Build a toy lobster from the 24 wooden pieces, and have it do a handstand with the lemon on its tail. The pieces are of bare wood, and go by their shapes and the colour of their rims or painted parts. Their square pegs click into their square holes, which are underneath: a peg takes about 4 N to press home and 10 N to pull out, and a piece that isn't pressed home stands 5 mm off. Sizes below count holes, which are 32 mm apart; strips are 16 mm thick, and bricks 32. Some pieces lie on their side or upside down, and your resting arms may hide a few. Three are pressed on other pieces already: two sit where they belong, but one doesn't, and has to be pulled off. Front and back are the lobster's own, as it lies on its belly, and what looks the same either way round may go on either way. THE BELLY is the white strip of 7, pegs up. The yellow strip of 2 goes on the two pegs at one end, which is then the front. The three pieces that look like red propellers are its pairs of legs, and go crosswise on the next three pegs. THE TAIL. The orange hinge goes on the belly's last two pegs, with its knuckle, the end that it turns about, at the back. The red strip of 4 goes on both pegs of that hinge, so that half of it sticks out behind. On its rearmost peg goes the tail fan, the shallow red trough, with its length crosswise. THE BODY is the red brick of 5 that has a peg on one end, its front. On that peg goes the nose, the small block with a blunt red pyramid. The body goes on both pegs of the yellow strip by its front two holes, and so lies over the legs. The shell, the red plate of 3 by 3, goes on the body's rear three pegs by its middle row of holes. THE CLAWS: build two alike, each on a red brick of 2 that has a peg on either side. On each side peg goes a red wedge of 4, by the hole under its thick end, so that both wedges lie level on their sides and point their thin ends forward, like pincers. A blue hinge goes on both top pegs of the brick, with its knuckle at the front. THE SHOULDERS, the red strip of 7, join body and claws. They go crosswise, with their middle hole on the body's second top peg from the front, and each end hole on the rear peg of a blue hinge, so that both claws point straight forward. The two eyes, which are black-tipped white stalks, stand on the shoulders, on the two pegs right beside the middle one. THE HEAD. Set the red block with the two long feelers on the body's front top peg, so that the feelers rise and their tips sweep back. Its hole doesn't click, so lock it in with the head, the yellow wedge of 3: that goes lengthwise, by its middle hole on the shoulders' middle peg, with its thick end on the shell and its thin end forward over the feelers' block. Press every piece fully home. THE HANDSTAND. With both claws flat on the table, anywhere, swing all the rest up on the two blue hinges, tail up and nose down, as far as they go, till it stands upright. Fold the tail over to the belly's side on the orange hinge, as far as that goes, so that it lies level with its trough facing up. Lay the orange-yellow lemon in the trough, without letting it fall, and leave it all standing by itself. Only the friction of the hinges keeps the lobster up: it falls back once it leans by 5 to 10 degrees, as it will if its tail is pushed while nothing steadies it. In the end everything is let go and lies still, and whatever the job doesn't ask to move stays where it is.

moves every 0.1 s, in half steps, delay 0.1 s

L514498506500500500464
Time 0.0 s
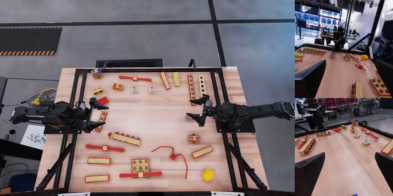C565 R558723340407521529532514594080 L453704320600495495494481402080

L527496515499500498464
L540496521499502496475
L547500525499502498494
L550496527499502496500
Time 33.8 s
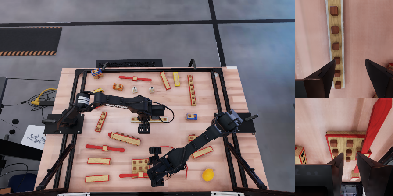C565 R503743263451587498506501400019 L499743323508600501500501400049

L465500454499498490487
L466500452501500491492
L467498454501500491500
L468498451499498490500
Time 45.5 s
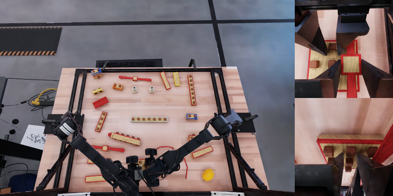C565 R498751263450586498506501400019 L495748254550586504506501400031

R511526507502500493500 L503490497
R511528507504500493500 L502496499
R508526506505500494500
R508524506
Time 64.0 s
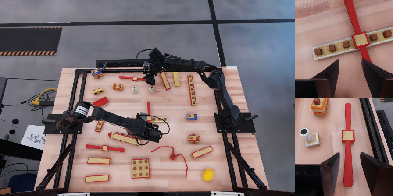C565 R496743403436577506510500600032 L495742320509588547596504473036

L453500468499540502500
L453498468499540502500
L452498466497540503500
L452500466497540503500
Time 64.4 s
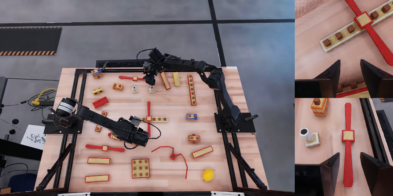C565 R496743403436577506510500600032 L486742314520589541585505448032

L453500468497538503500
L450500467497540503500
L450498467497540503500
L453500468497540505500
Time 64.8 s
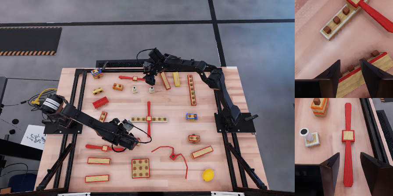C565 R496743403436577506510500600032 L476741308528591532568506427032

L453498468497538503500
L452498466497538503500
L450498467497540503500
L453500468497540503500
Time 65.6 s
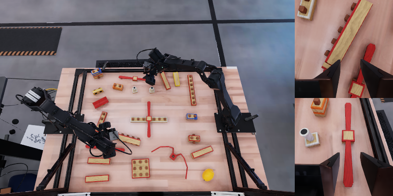C565 R496743403436577506510500600032 L458740296534593512523504403032

L476500484498520501500
L477500486499518502500
L477498486499518502500
L476498484499518502500
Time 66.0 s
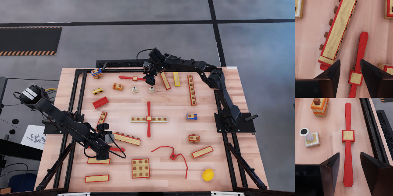C565 R496743403436577506510500600032 L453740293535594506510503401032

L478500484498518501500
L476502484498518501500
L487502491500510500500
L489504493500510500500
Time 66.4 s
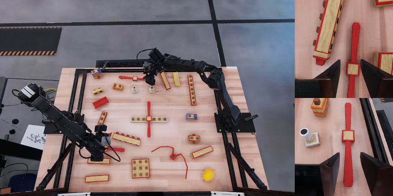C565 R496743403436577506510500600032 L449740290534594501498502400032

L489508493498510501500
L489510491499510502500
L494504494
L499504496
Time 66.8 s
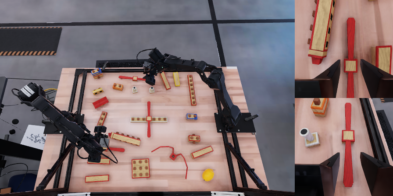C565 R496743403436577506510500600032 L447741289534594498491501400032

L499508498
L499512498500502500500
L497512497
L497510497500504500500
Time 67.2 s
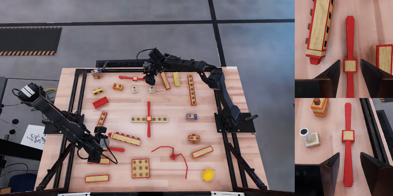C565 R496743403436577506510500600032 L447743288534594498491501400032

L499506498
hold
hold
hold
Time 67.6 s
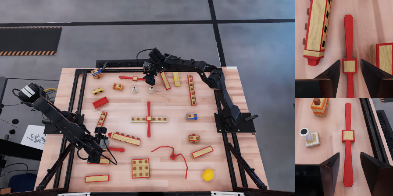C565 R496743403436577506510500600032 L446744288534594498489502401032

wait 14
L502510499
L506518500498498501500
L508524500
L510522499
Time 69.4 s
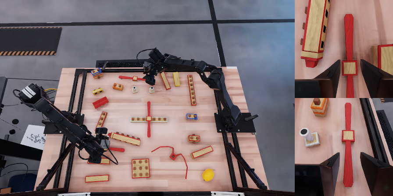C565 R496743403436577506510500600032 L447746288534594497490501401032

L508522498
L508520500
L504514501
L504512499
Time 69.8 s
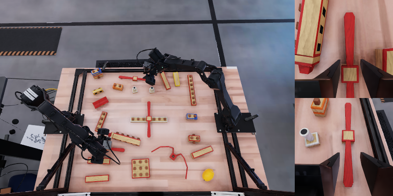C565 R496743403436577506510500600032 L449750288533594497490500400032

L504512499
L504512499
L504510499
L502510499
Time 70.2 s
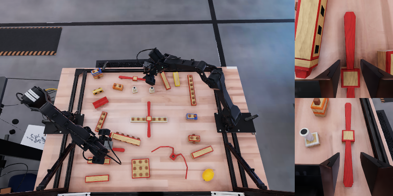C565 R496743403436577506510500600032 L449752288533594497490500401032

L504508499
L502510501
L502506499
hold
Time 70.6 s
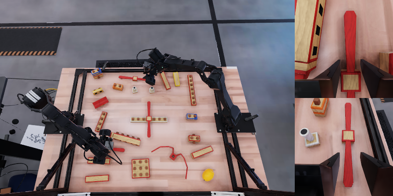C565 R496743403436577506510500600032 L450754288533594497490500401032

L500500500499500498468
L500500500499500498468
L500500500500500500481
L500500500500500500488
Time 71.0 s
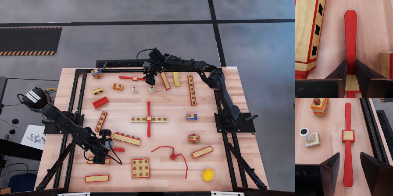C565 R496743403436577506510500600032 L450754288534594497490500401013

L500500500500500500488
L500500500500500500488
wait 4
L502474501
L505448503500504500490
L519438513502516499490
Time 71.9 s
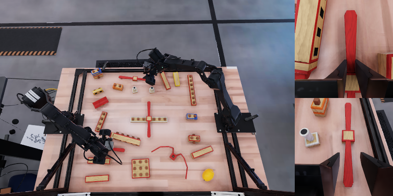C565 R496743403436577506510500600032 L450751288534594497490500401013

L530444524502528499490
L538458530500536500490
L541472531500540500490
L543480533500540500490
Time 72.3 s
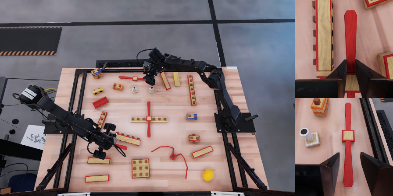C565 R496743403436577506510500600032 L456741292532594491471501404013

L543480533501538498490
L543482533499538498490
L543484533500540500490
L545484532500540500490
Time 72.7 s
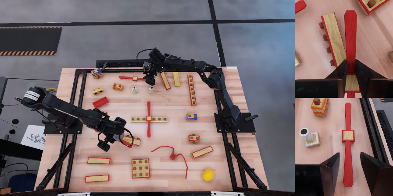C565 R496743403436577506510500600032 L465738299529594483446501416013

L543486533502540499490
L544490535502540499490
L543492533500538500490
L543496533499540498490
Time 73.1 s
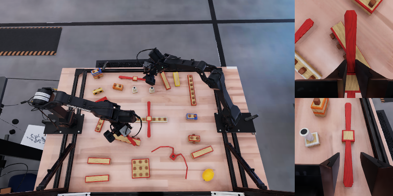C565 R496743403436577506510500600032 L474736306522594476425500434013

L544500535500540500490
L544502535502538499490
L543504533502538499490
L538506530502534499490
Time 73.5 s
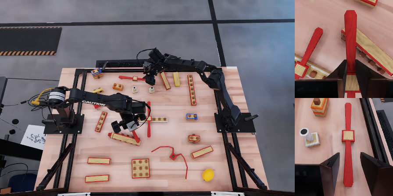C565 R496743403436577506510500600032 L483736312514594470410500456013

L533504526499530498490
L527504521499524498490
L524504518500520500490
L520504517500518500490
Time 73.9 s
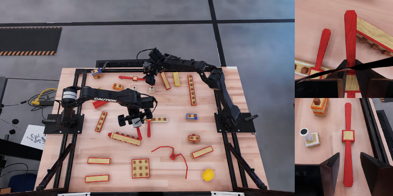C565 R496743403436577506510500600032 L489737317509594468403500475013

L520502517500518500490
L520504517500518500490
L522504516500518500490
L519510515502516499490
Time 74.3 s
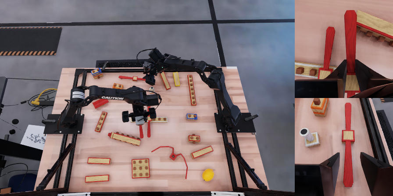C565 R496743403436577506510500600032 L493738320504594467401500487013

L519510513502516499490
L514514510500512500490
L509516508500508500490
L504516507
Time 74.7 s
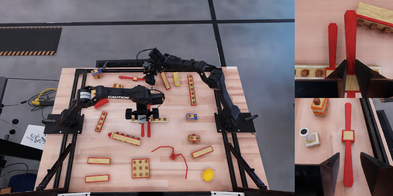C565 R496743403436577506510500600032 L496741323501594467400500497013

L505506503
L502506501500502500490
L501508502
L501510502
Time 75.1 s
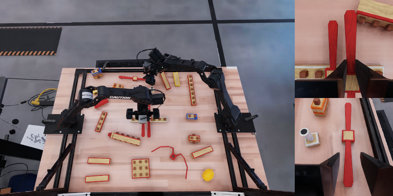C565 R496743403436577506510500600032 L497743323500594467400500499013

L502510501
L502510501500502500490
L500508500
hold
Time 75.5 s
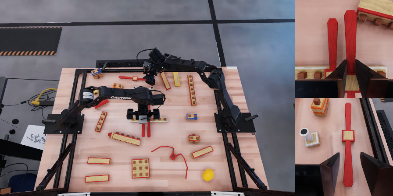C565 R496743403436577506510500600032 L497745323500594467400500500013

hold
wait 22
L499504502499500498490
L499506504498498499490
L499508502
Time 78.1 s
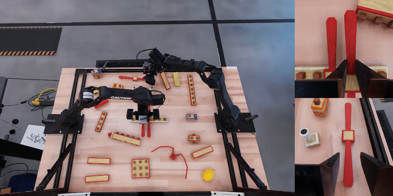C565 R496743403436577506510500600032 L497746324500594466400500500013

L501508502
L500510500
L502508499
L500506500
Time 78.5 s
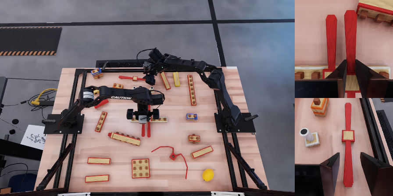C565 R496743403436577506510500600032 L497747324501594466400501499013

L500508500
L500508500
L500508500
L500508500
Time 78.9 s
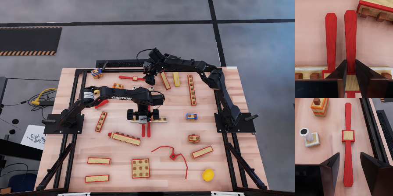C565 R496743403436577506510500600032 L497749324501594466400501499013

L500508500
L498510501
L498512501
L498514499501500502490
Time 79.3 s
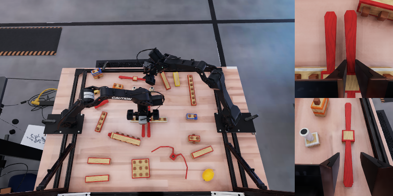C565 R496743403436577506510500600032 L497750324501594466400501499013

L496514499
L500500500500500500490
L500500500
hold
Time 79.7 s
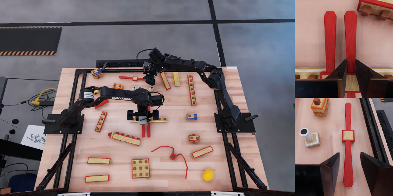C565 R496743403436577506510500600032 L497750324502594466400501499013

hold
hold
L499500498500500500514
L499498498500500500513
L500500500500500500511
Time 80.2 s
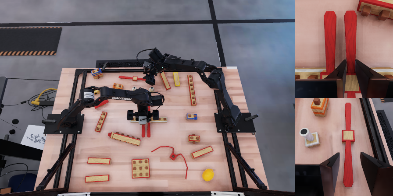C565 R496743403436577506510500600032 L497751324501594466400501499018

hold
hold
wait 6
L497476511500498500500
L495452525501496502500
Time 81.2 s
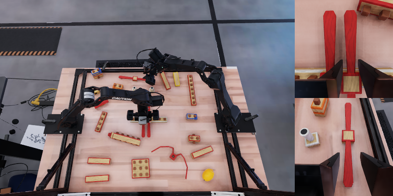C565 R496743403436577506510500600032 L497750324501594466400501499024

L483450541502486501500
L473464548505478503500
L468484552506472505500
L465492550506468506500
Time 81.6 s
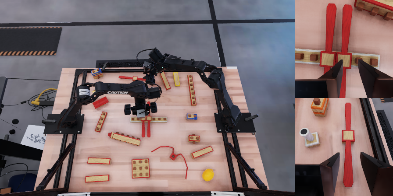C565 R496743403436577506510500600032 L493742332503595468401499488024

L463498549506468506525
L465498548508468506525
L465498550508468506515
L465500550506468506500
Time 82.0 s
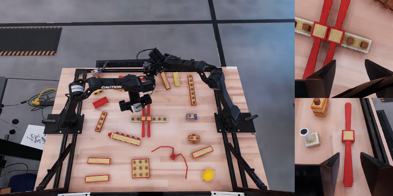C565 R496743403436577506510500600032 L486741342505596474406496467048

L465500548506468505500
L465500548506468505500
L465498548506470506500
L463496549506470506500
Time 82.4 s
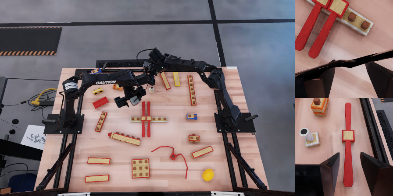C565 R496743403436577506510500600032 L479741352507598480415495447049

L463496549508468506500
L463498549507468504500
L465498550506468505500
L465498550506468506500
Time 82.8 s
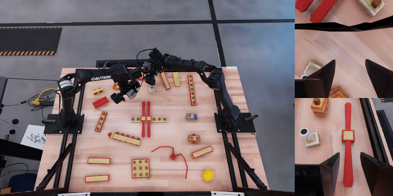C565 R496743403436577506510500600032 L472741362506599486429495430049

L465496548508468506500
L462498547506468506500
L467498543506472505500
L472498538505476503500
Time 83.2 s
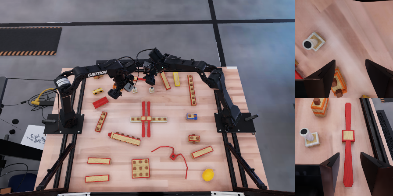C565 R496743403436577506510500600032 L465740371504600492446496416049

L478498530505482503500
L480498525503484503500
L484498524503484503500
L484498522503484503500
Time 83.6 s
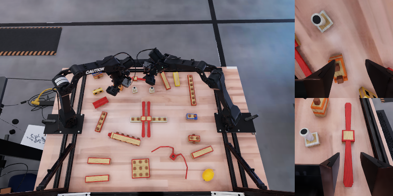C565 R496743403436577506510500600032 L460740377503600496457497410049

L484498524503486503500
L484500522502486501500
L484500522502486501500
L484502522502486501500
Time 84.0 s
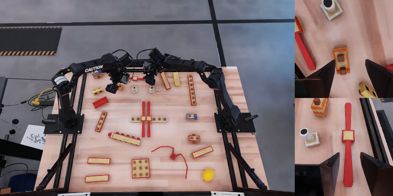C565 R496743403436577506510500600032 L457740382501600498467498406049

L491500513502492501500
L493504511502494501500
L495508510502494501500
L491510511501492502500
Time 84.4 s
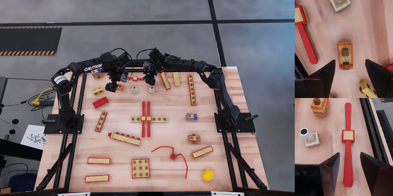C565 R496743403436577506510500600032 L455741384501600500473500404049

L494506508
L497506503
L499508502
L499510502500498500500
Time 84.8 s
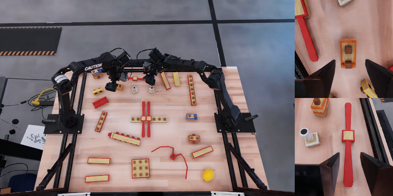C565 R496743403436577506510500600032 L454742386500600500476500403049

L499510502
L497510503
L499506502500498500500
hold
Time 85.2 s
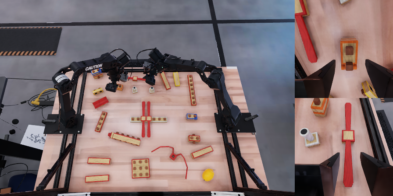C565 R496743403436577506510500600032 L454744386500600500476500403049

hold
hold
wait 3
R494508500
R489516503
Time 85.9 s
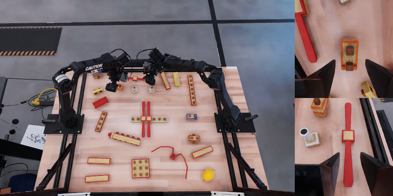C565 R496743403436577506510500600032 L454744386500600500477500403049

R484516501
R484514501
R486514502
R488512502
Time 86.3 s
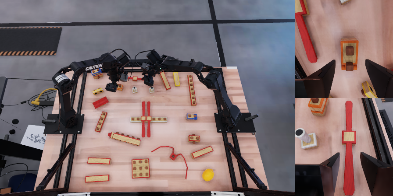C565 R493747403437577506509500600032 L454744386500600500477500403049

R489510503
R490508501
R490508503
R492506502
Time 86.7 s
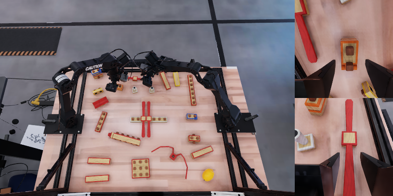C565 R491749403437577506509500600032 L454744386500600500477500403049

R492508502
R492506502
R492506500
R492506500
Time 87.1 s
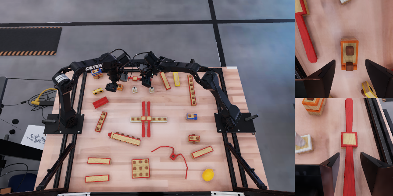C565 R490751403437577506509500600032 L454744386500600500477500403049

R492506502499500502500
R492506502
R494504502
R494504502
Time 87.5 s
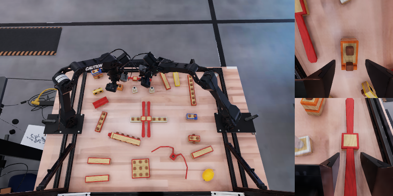C565 R489752403436577506509500600032 L454744386500600500477500403049

R492504500
R492506502
R496502501
hold
